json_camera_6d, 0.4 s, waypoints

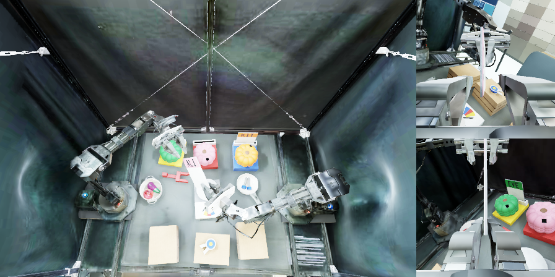R -19 191 943, -71 -40 58, 70 -39 59, 4. L -111 64 955, 65 71 -26, -69 42 -59, 31. Camera 1244, 1 -44 -90
{"right": {"position": [-0.019, 0.191, 0.943], "rotation": [0.004, -0.830, -0.558, 0.705, -0.393, 0.591], "gripper": 0.004}, "left": {"position": [-0.111, 0.064, 0.955], "rotation": [0.312, -0.564, -0.764, -0.691, 0.417, -0.590], "gripper": 0.031}}

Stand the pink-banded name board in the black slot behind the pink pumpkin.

{"right": {"position": [-0.022, 0.194, 0.942], "rotation": [-0.009, -0.814, -0.581, 0.701, -0.420, 0.577], "gripper": 0.000}, "left": {"position": [-0.112, 0.064, 0.950], "rotation": [0.303, -0.563, -0.769, -0.696, 0.421, -0.582], "gripper": 0.030}}
